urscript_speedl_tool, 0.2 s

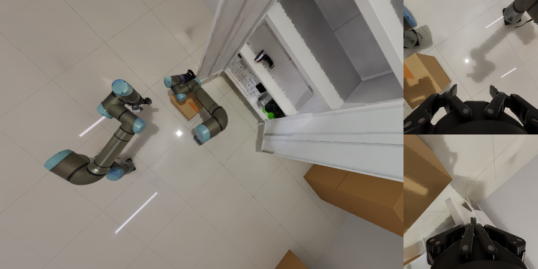R 144 1022 527, 75 47 47, -18 -54 82, 0. L -269 902 218, 0 100 0, -99 0 -16, 88. Camera 1301, 19 98 0, 98 -19 0

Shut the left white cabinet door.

speedl(in_tool([-0.037, -0.044, -0.001, 0.00, 0.00, -0.01]), a=5) # right
rq_move(254) # right
speedl(in_tool([0.000, 0.000, 0.000, 0.00, 0.00, 0.00]), a=5) # left
rq_move(0) # left
